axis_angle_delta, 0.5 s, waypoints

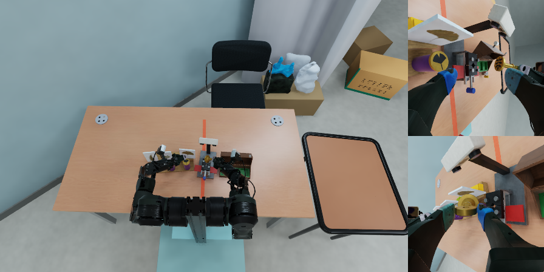R 321 -77 197, 72 51 -47, -9 -61 -79, 28. L 334 101 177, 49 -76 -41, -10 -52 85, 63. Camera -179 -37 1311, 50 2 -87, 1 -100 -1

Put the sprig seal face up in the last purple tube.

right position: -0.4 3.6 0.0; rotation: 0.91 -0.41 0.09 14.5; gripper: 0.0
left position: -0.6 0.0 1.6; rotation: -0.75 0.61 0.25 21.7; gripper: 6.4
